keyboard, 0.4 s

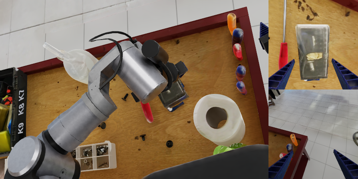R 65 695 336, -32 58 75, 92 0 40, 103. L -252 817 237, -10 97 20, 89 0 46, 93. Camera 860, -38 89 25, 92 39 0

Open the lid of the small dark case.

L> a1 f3 x24
